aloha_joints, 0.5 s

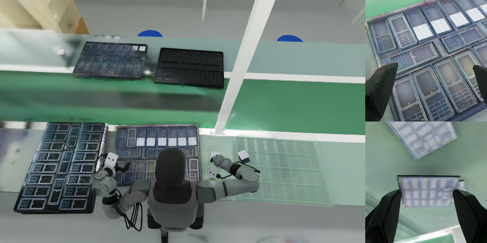R joints -57 -92 70 -33 -34 -3 55, 216 -227 47, 24 -11 -97, 51 86 3, 51. L joints 15 40 77 -51 -14 77 -85, 154 283 168, 76 -29 -59, -35 -94 0, 82. Camera -168 -34 1167, 50 2 -87, 7 -100 2
[0.264, 0.697, 1.339, -0.896, -0.244, 1.352, -1.488, 1.00, -0.987, -1.609, 1.230, -0.572, -0.595, -0.045, 0.968, 0.62]

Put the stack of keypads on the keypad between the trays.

[0.264, 0.697, 1.339, -0.896, -0.244, 1.352, -1.488, 1.00, -0.918, -1.397, 1.183, -0.816, -0.475, 0.906, 1.356, 0.48]
